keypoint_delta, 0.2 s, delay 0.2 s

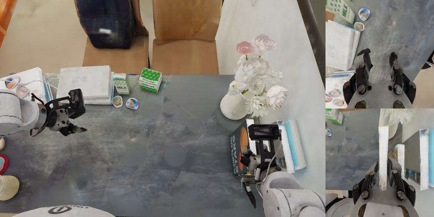R 257 656 125, 1 75 66, 100 0 -1, 25. L -305 703 230, 47 86 17, 33 0 -94, 49. Camera 871, -2 93 37, 100 2 0

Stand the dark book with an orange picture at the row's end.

R500501499487499500514499500 L500500500502500495499500504
